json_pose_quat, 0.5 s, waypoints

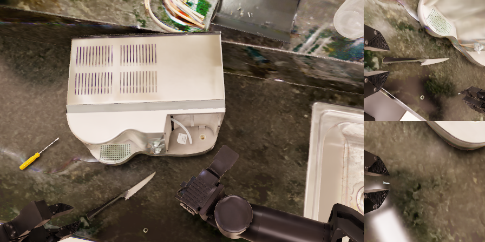R 290 -14 32, 0 0 -100, -46 -89 0, 22. L 182 293 113, 37 -41 -83, -74 -67 1, 34. Camera 172 7 1138, 29 5 -96, 18 -98 0
{"right": {"position": [0.290, -0.014, 0.032], "rotation": [0.001, 0.971, -0.239, -0.001], "gripper": 0.022}, "left": {"position": [0.182, 0.293, 0.113], "rotation": [0.120, 0.875, -0.389, 0.262], "gripper": 0.034}}

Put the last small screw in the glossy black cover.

{"right": {"position": [0.288, -0.013, 0.011], "rotation": [-0.003, 0.971, -0.239, 0.000], "gripper": 0.017}}
